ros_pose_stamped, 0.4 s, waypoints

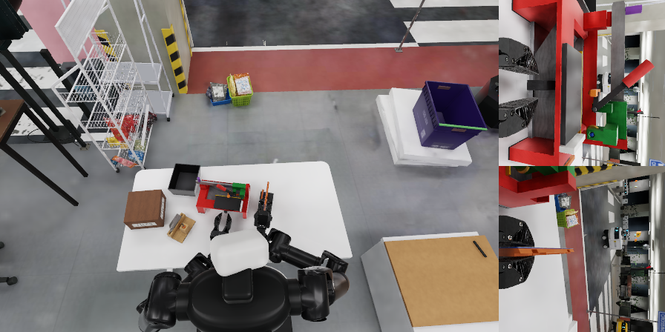R 518 -141 128, 94 -20 -26, -21 -98 0, 10. L 470 82 51, 97 -18 -17, -18 -98 0, 30. Camera -113 -26 1424, 55 -2 -84, -4 -100 0
right_pose: {position: {x: 0.5177, y: -0.1406, z: 0.1276}, orientation: {x: 0.790, y: -0.083, z: 0.604, w: 0.064}}
right_gripper: {position: 0.0100}
left_pose: {position: {x: 0.4703, y: 0.0818, z: 0.0513}, orientation: {x: 0.762, y: -0.068, z: 0.641, w: 0.060}}
left_gripper: {position: 0.0304}

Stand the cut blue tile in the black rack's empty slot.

right_pose: {position: {x: 0.5190, y: -0.1422, z: 0.1154}, orientation: {x: 0.778, y: -0.083, z: 0.620, w: 0.066}}
right_gripper: {position: 0.0000}
left_pose: {position: {x: 0.4717, y: 0.0819, z: 0.0506}, orientation: {x: 0.765, y: -0.065, z: 0.638, w: 0.064}}
left_gripper: {position: 0.0315}
